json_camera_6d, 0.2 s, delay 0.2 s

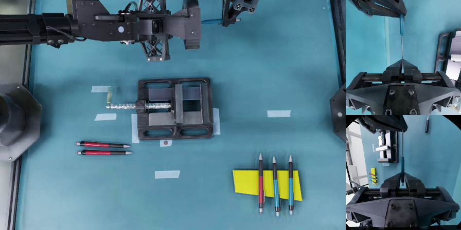R 127 -229 719, -27 66 70, -1 -73 68, 8. L -9 -217 730, 36 -29 89, 6 96 29, 0. Camera 782, -4 -22 -98
{"right": {"position": [0.127, -0.229, 0.719], "rotation": [-0.962, -0.177, -0.208, -0.012, -0.734, 0.680], "gripper": 0.008}, "left": {"position": [-0.009, -0.217, 0.730], "rotation": [0.930, 0.056, -0.362, 0.055, 0.956, 0.289], "gripper": 0.000}}

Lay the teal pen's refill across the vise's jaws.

{"right": {"position": [0.128, -0.229, 0.719], "rotation": [-0.962, -0.178, -0.208, -0.011, -0.733, 0.680], "gripper": 0.000}, "left": {"position": [-0.022, -0.206, 0.728], "rotation": [0.930, 0.039, -0.367, 0.062, 0.963, 0.260], "gripper": 0.000}}
